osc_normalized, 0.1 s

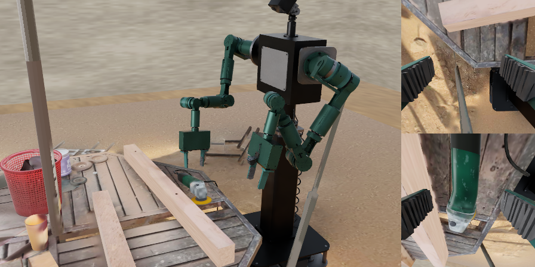R 421 -34 132, 10 19 -98, -97 -18 -13, 80. L 351 466 271, 23 2 -97, -2 -100 -2, 80. Camera 984 1618 929, -32 -88 -34, -94 34 0

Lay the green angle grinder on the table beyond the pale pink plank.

[0.007, 0.024, -0.077, 0.012, 0.003, -0.018, -1.00, 0.000, 0.000, 0.000, 0.000, 0.000, 0.000, -1.00]
